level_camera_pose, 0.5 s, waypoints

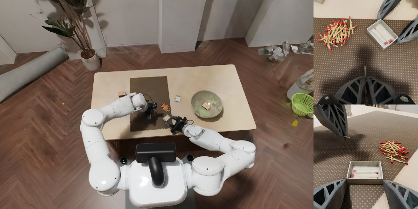R 80 1254 574, -63 47 62, 70 0 71, 49. L -28 1218 605, 43 90 10, 14 5 -99, 1. Camera 1262, 0 87 49, 100 1 0
R520813393437547562570500571049 L493805401543590510514505401001

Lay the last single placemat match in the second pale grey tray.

R520813393437547562570500571047 L506804398539589523548502412000
